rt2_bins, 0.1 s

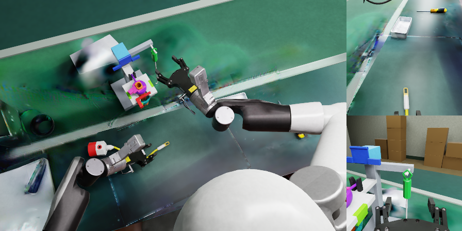R 548 -164 242, 98 20 -1, 20 -98 0, 68. L 372 18 51, 0 -77 -64, -100 0 0, 33. Camera 153 50 1059, 28 -17 -95, -52 -86 0

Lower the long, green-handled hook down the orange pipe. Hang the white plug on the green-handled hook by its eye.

0 133 130 127 128 128 128 113 129 123 124 128 128 128 132
